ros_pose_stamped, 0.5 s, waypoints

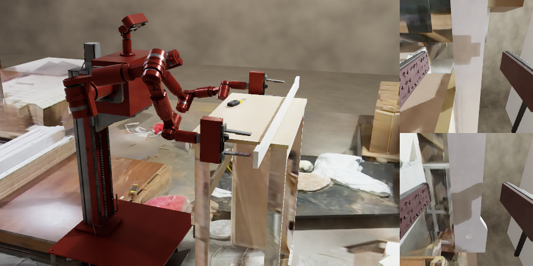R 612 -274 22, 100 2 0, 0 0 100, 71. L 581 558 19, 100 2 -1, 1 0 100, 72. Camera 948 -1675 587, -32 88 -34, 94 34 0
right_pose: {position: {x: 0.6116, y: -0.2738, z: 0.0220}, orientation: {x: 0.496, y: 0.505, z: 0.503, w: 0.495}}
right_gripper: {position: 0.0712}
left_pose: {position: {x: 0.5809, y: 0.5585, z: 0.0192}, orientation: {x: 0.497, y: 0.509, z: 0.502, w: 0.491}}
left_gripper: {position: 0.0725}

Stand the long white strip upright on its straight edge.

finished: true
